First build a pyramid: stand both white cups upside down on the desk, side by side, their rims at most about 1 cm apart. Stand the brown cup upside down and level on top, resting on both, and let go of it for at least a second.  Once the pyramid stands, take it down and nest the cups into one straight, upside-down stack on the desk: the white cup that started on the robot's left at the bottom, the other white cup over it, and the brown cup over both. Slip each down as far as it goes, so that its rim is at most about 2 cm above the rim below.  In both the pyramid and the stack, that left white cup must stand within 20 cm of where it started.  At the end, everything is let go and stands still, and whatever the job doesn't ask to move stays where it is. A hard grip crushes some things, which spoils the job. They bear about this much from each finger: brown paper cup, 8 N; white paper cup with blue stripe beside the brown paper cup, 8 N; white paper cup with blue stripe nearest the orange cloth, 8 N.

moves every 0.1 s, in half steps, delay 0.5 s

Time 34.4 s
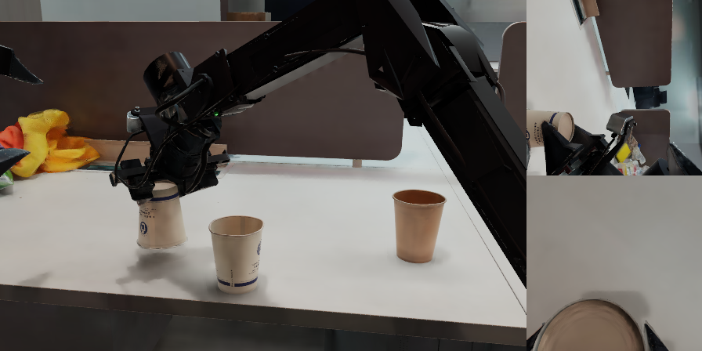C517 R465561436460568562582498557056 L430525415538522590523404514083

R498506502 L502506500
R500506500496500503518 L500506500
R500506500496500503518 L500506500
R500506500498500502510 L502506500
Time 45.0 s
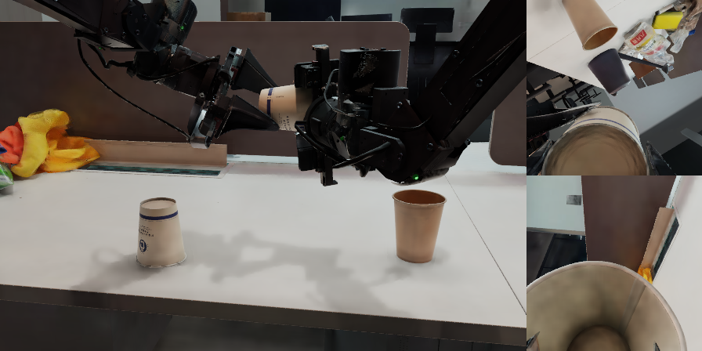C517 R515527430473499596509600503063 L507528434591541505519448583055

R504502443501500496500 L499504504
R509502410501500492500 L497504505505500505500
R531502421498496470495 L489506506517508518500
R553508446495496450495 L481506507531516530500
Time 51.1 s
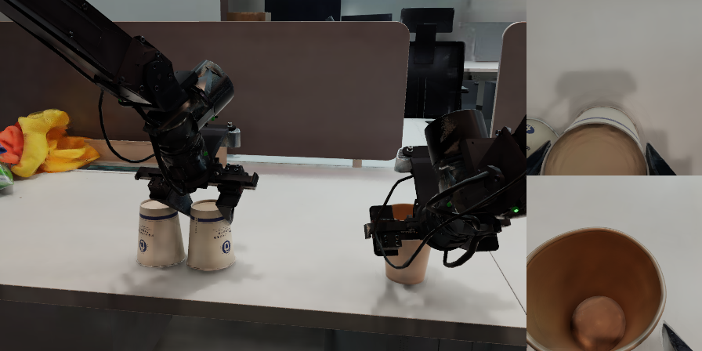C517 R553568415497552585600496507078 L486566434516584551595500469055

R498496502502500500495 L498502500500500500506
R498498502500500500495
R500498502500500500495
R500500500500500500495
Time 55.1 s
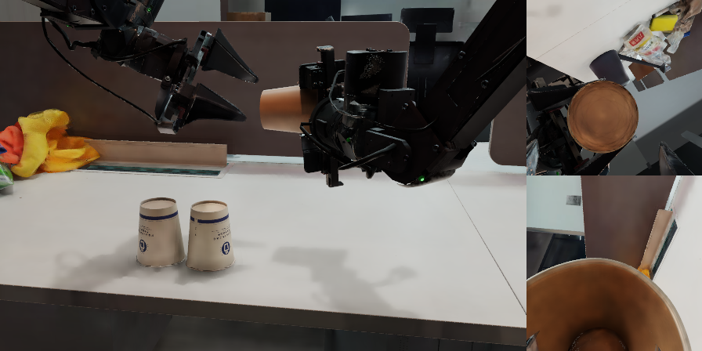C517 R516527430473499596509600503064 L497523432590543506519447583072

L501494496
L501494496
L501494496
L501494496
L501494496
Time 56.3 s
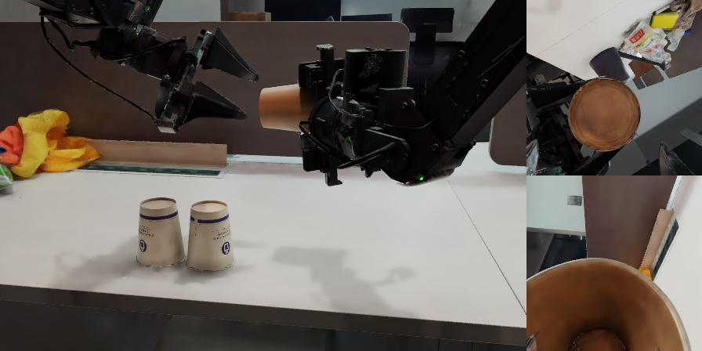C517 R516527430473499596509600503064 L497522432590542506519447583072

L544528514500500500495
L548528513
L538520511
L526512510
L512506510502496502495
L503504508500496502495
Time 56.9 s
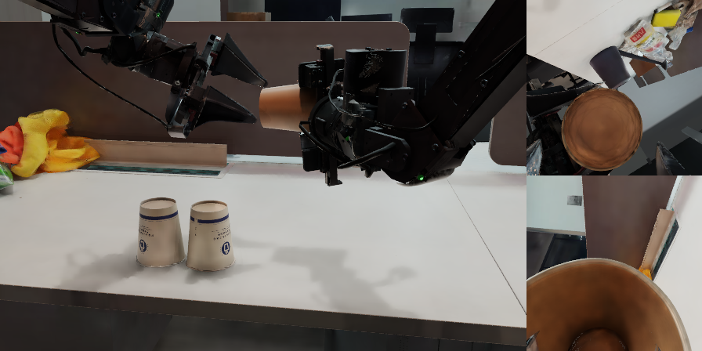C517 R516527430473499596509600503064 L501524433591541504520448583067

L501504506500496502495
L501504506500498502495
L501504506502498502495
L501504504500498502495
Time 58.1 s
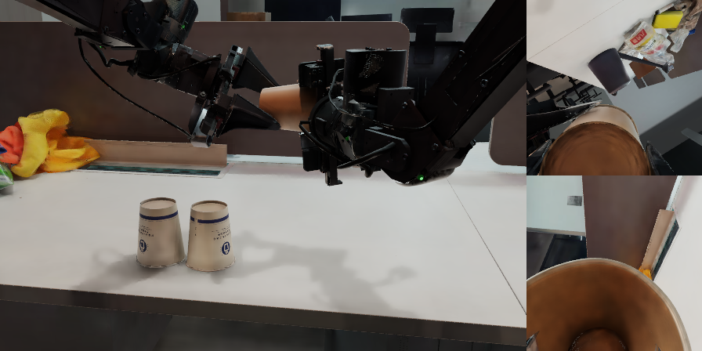C517 R516527430473499596509600503064 L508527434591542505520448583055

R501504439499498496500 L498500500502502502500
R502506405501498492500 L496500501
R499506409502490471495 L484502502517510516500
R498510432503484453495 L472502502528518528500
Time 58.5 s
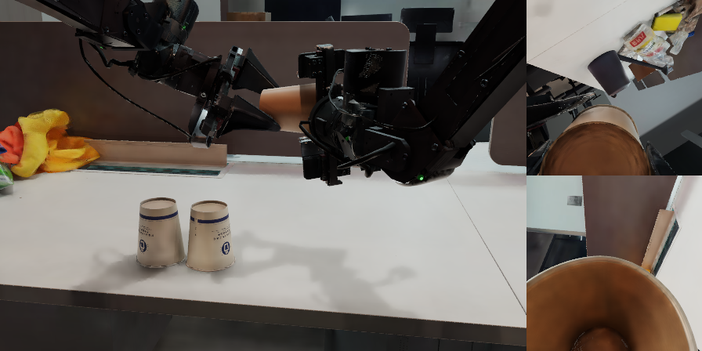C517 R516527430473499596509600503086 L508528434590542506519448583055

R492514463504476433500 L456506503540528540500
R487520484505470422500 L447514500548534549500
R487520494504468419500 L443518498551536555500
R487516494506468416500 L441516499551536557500
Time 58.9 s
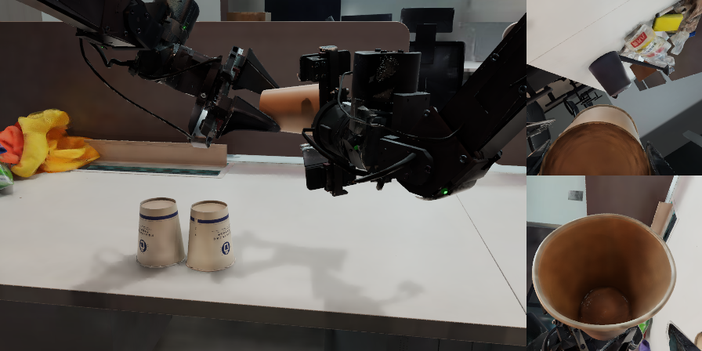C517 R516526417470499596512599505086 L507528434590544505521446582055

R487516492506468416500 L441514499551538559500
R489518492506468416500 L441512499551538559500
R493518491504468419500 L441512501551538557500
R493520493504468419500 L440508503553538557500
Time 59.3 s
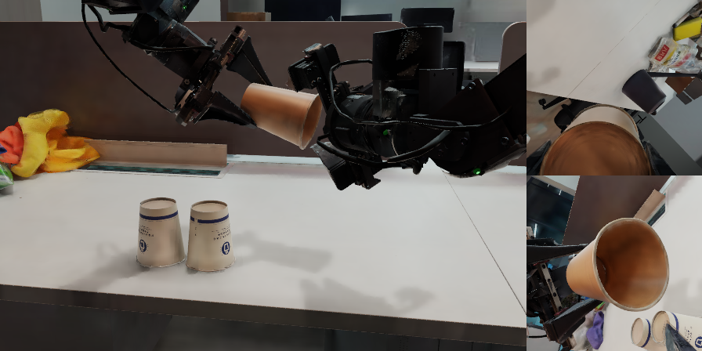C517 R515526411458510590547587512083 L501526436577563506548436560055

R495524491504468419500 L440500503555538556500
R497524490504468419500 L440498505555538555500
R499524492502476435500 L443508509551536555500
R503526493503482451500 L445512512550534553500
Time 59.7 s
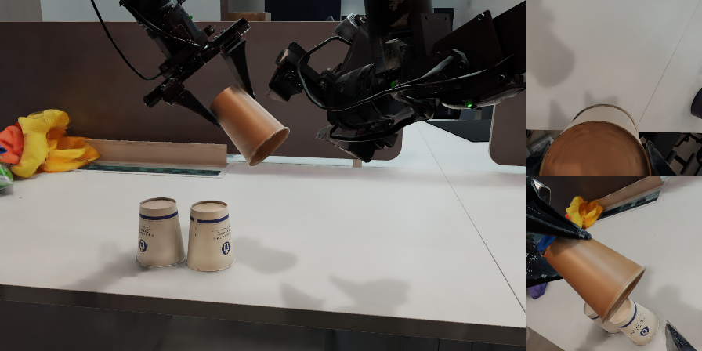C517 R513526411451529582579554529083 L492527436553583515580445525055

R505522495500490472500 L459524510540526538500
R504514497500496486500 L473532510528518526500
R504506497 L487528510516510514500
R502504498 L495518507509504507500
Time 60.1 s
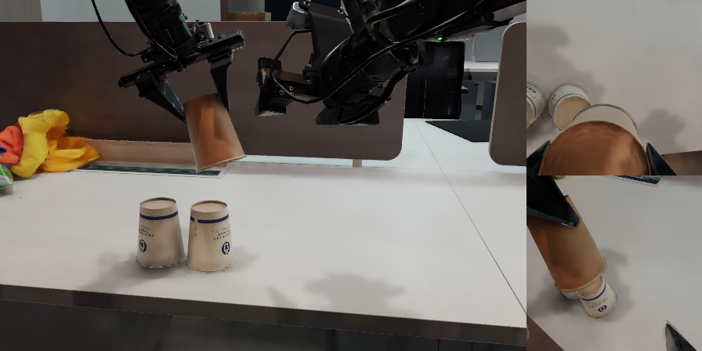C517 R511527410454549574588512547083 L483528435529589534596473489055

R502504498 L497502505
R502504498 L496496503
R502504498 L496496503
R502504498 L494496501
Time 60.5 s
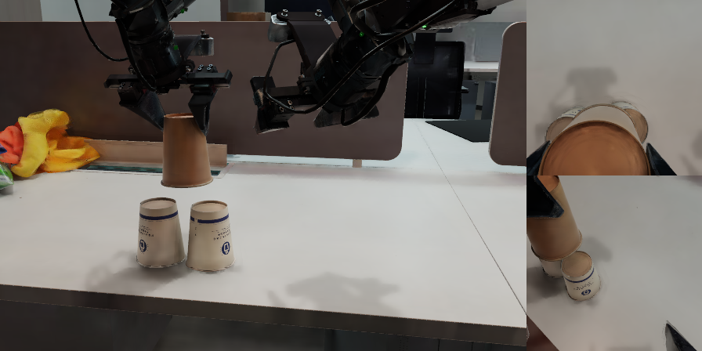C517 R511529410458555572586497552083 L477535435516586549596499471055

R502504498 L494496501
R502504498 L494496501
L494498501
L494498501
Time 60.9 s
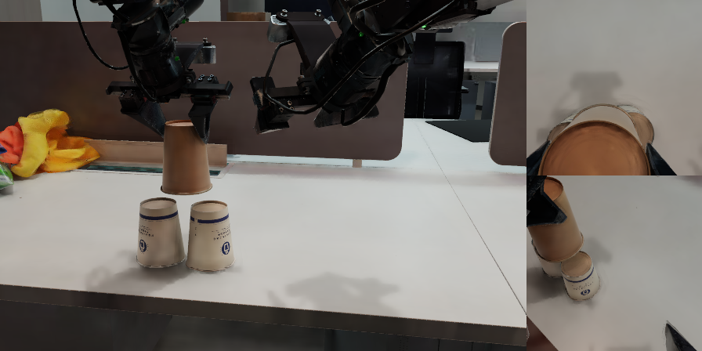C517 R511529410458555572586497552083 L477537436516585550595500470055

L494498501
L494496501
L494496501
L496498501
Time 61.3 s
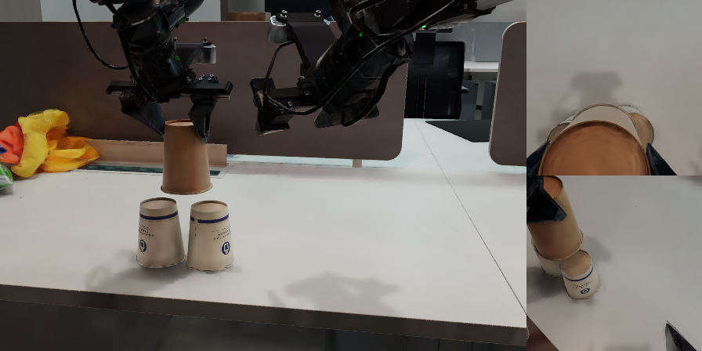C517 R511530410459556572585497552083 L477537436516585551595501469055

L496498501
L496498501
L496498501
L496498501
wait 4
L497502496
L495504497
L495514497500500498500
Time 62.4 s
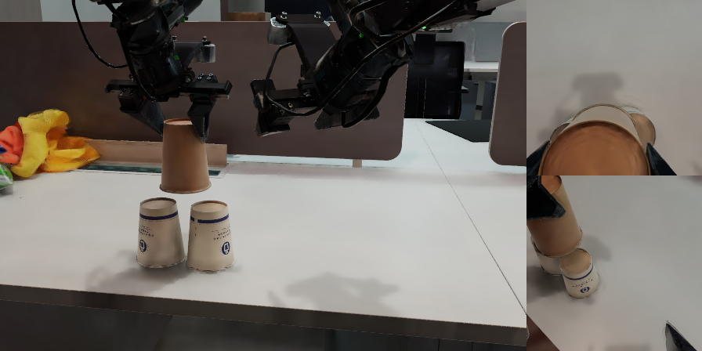C517 R512530410459556572585497552083 L477537436515584551595501470055

L495522497
L500526498
L504524501
L505518503
L505512503
L504504501
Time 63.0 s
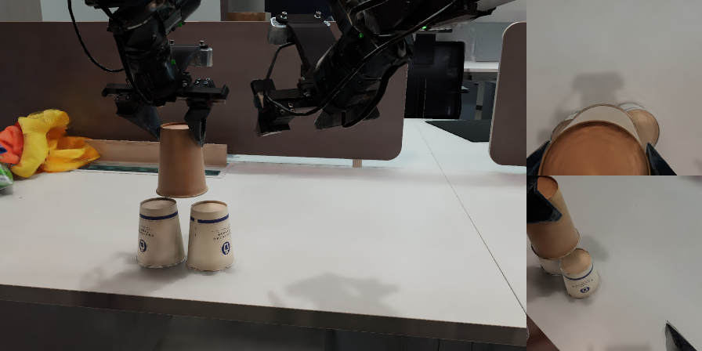C517 R512530410459556572585497552083 L476539435515585551595502470055

L504502499
L504502499500502498519
L504502499500502498519
L504500499500500498510
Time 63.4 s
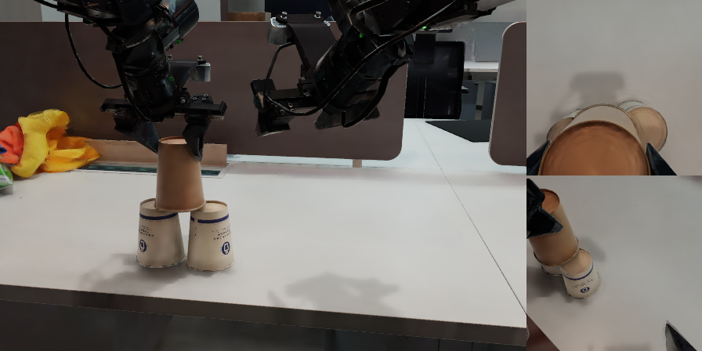C517 R512530410459556572585497552083 L475543435515584551595502470055

L504500499
L504500499
hold
L501492494
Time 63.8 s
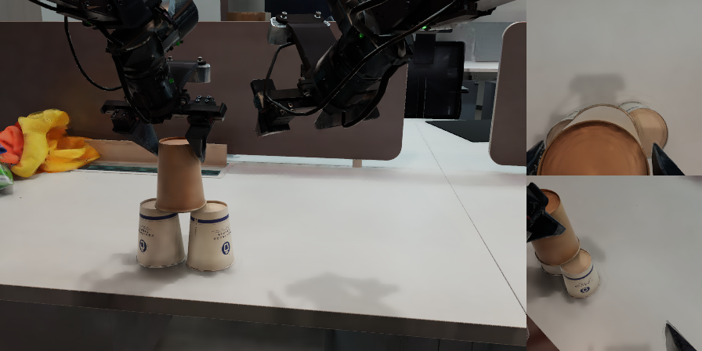C517 R512530410459556572585497552083 L475543435515584552595502470073

L500484490
R498500500500500500495 L481466479
R496500503500500500495 L463452469
R470498515 L425456475
R445498526 L398472483
R413496541 L377490492
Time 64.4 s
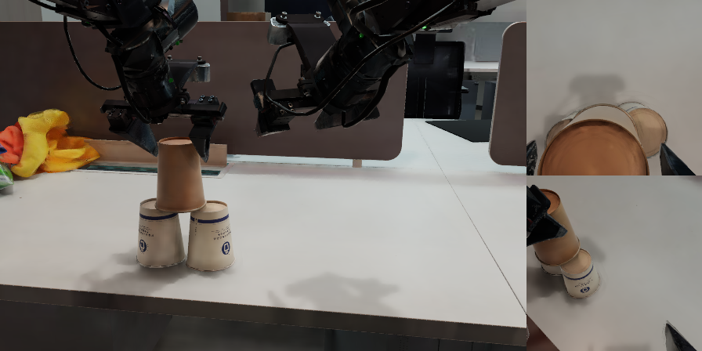C517 R512530410459556572585497552083 L475542434515584552595501470073

R393492556 L376500496496506501500
R389492557 L381502500496508501500
R397492554 L391502500496508501500
R429496537 L429502498498508500500
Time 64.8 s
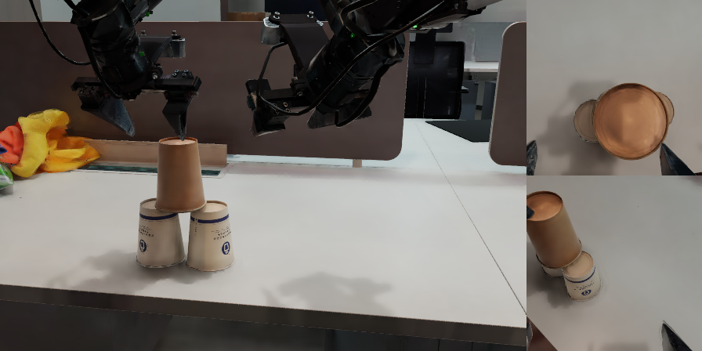C517 R506530412459557571585495553078 L462533431515583554596501472073

R457500523 L459502498498508500500
R484500513 L488502498498508498500
R495498507 L500502498498506498500
L506500499
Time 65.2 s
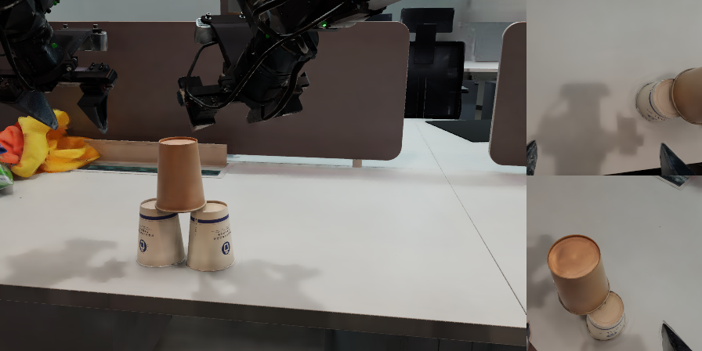C517 R488530421458556571584495553078 L439533431513584553596501474073

L506500499
L504500499
L504500501
L504500501
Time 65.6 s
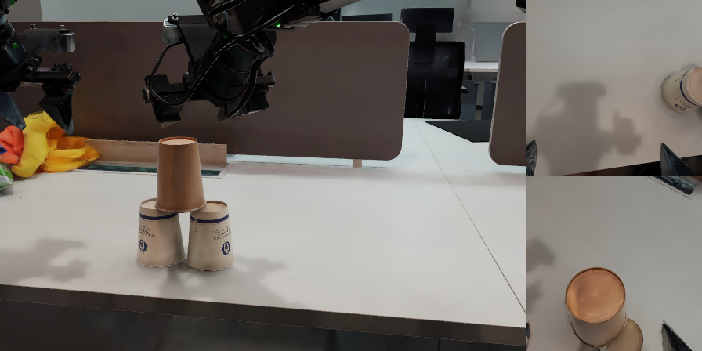C517 R480530425459557571585495553078 L430533431514584552596502471073

L506500501
L506500499
L506500499
L506500501
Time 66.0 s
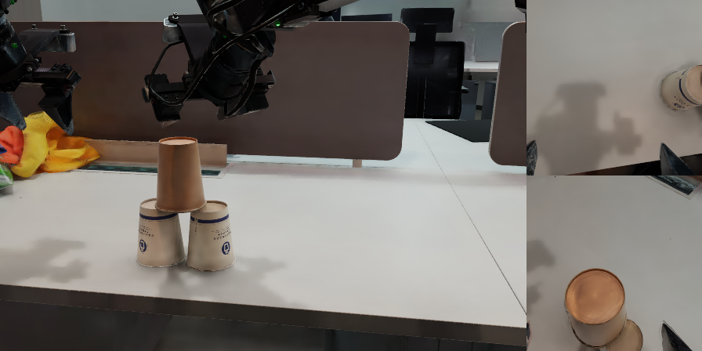C517 R480530425459556572585496552078 L430533431514584552596502471073

L506500501
L506500499
L506500499
L506500499
L506500499
L506500501
L506500501
L504502501
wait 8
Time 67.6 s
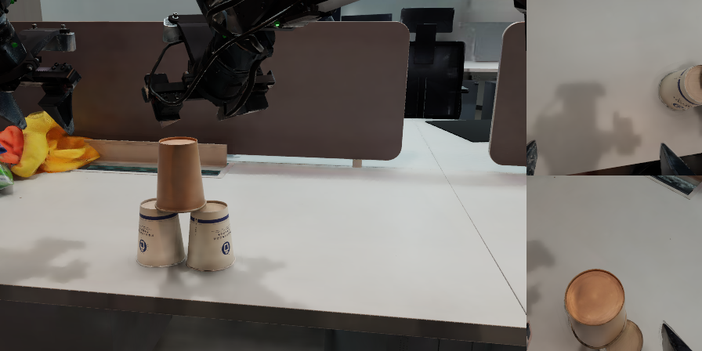C517 R480530425459556572585496552078 L431533431515584552595502470073

R494514503500500502500
R489528508
R479552519500498502495
R470568531500498500495
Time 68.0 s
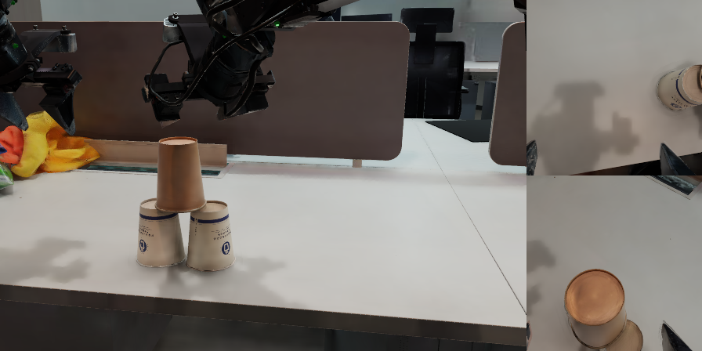C517 R480530425459556572585496552078 L431533431515584551595501470073

R469560537500498500495
R471542537500498502495
R478516528503498504495
R483504521503498504495
R489500508502498502495
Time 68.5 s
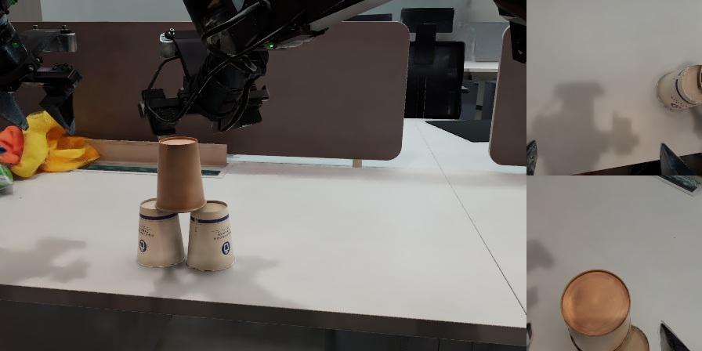C517 R477538429459556572585496552074 L431533431516584551595501470073

R494498503502498502495
R496498501500498500495
R498498498500498500495
R497500496500498500495
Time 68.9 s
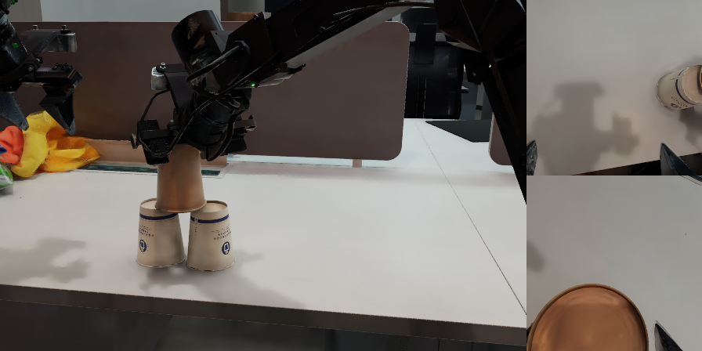C517 R473545434459557571586497552068 L431533431516584551595501470073

R497502496500498500495
R498500498500498500495
R498500498500498500495
R497502496500498500495
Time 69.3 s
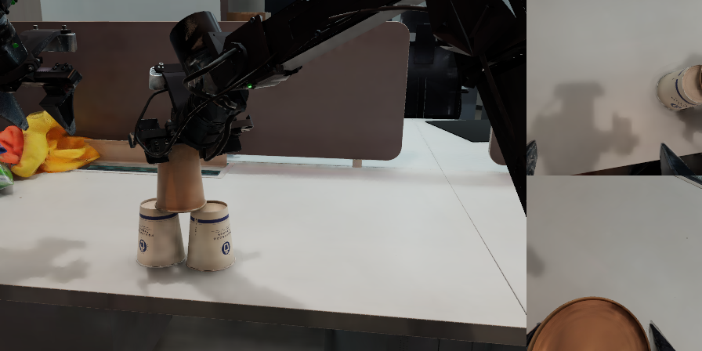C517 R473545435459556572586497552061 L431533431516584551595501470073

R497502496500498500495
R497492496500498500509
R500484498
R516472487 L520500497500500500495
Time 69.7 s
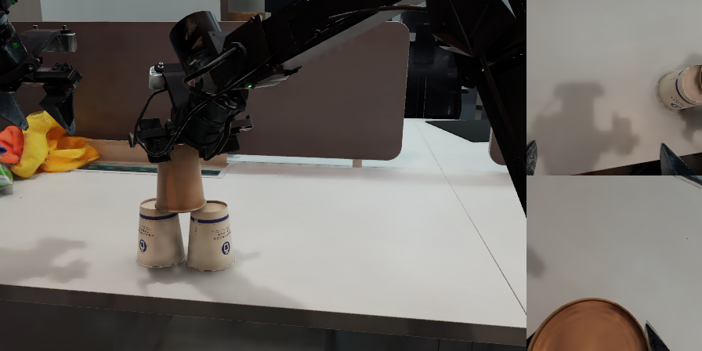C517 R473545435459556572586497552057 L431533431516584551595501470073

R535464477 L540500496500500500495
R576472456 L582498492
R607486442 L612498491
R624494437 L634500492502494498500
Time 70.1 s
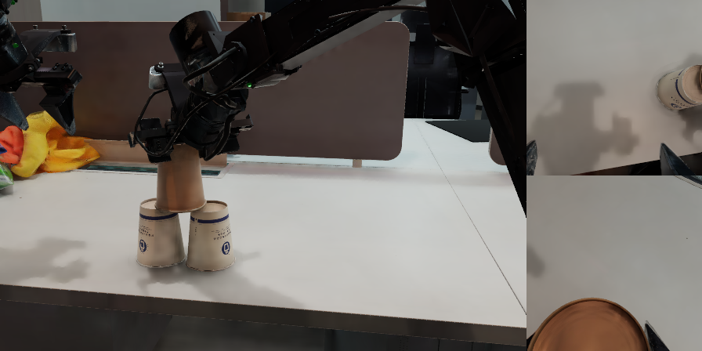C517 R473545435459556572586497552057 L431533431516584551595501470073

R624492435 L635504494502490500500
R616492436 L633530496502488500500
R604496440502494500500 L629554497504490499500
R569498459 L593580500504490499500
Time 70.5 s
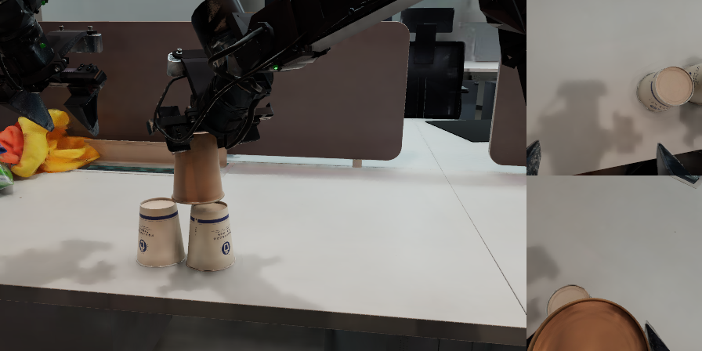C517 R483541429459557571586497552057 L443533429517585550594501466069

R538502472 L561592505504490499500
R512506484 L524572511504490499500
R503506491 L506544511506494499500
R497504494 L498516510506496499500
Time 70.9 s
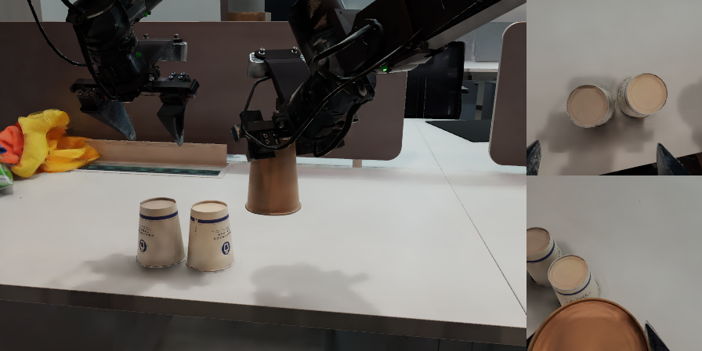C517 R511539416460556572586497551057 L475539426517585549594501466069

R497504494 L495504509504496499500
R497504494 L495500507
R497504494 L495500505
R497504494 L495502505
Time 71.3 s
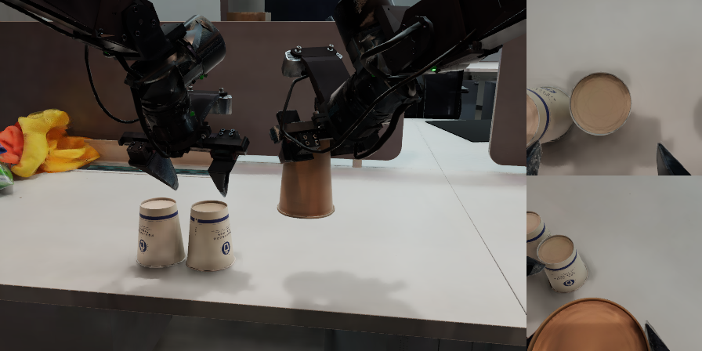C517 R516539413459556572586497551057 L483554425516586549595501468069

R497502494 L495502505
R497502494 L494502503
R497502496 L494502503
R499502496 L494502503
